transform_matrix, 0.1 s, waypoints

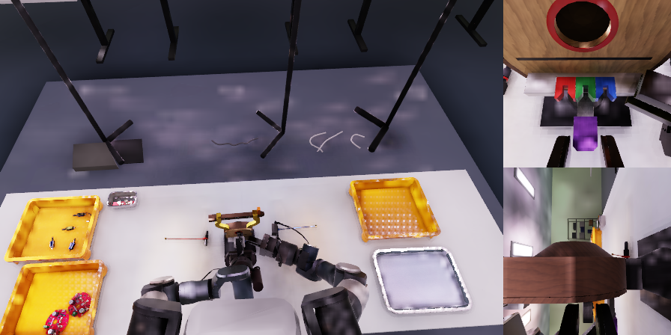R 369 -32 113, 41 91 0, 0 0 -100, 11. L 323 12 97, 70 3 -72, 3 -100 -2, 21. Camera -98 -22 1317, 57 -2 -82, -5 -100 -1
right matrix: 0.912 0.004 0.410 0.369 -0.410 0.003 0.912 -0.032 0.002 -1.000 0.004 0.113; gripper: 0.011
left matrix: 0.717 0.028 0.697 0.323 0.010 -0.999 0.031 0.012 0.697 -0.015 -0.717 0.097; gripper: 0.021

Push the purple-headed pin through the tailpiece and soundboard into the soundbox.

right matrix: 0.912 0.000 0.410 0.369 -0.410 0.004 0.912 -0.032 -0.002 -1.000 0.004 0.114; gripper: 0.010
left matrix: 0.716 0.030 0.697 0.327 0.010 -0.999 0.033 0.013 0.698 -0.017 -0.716 0.097; gripper: 0.000
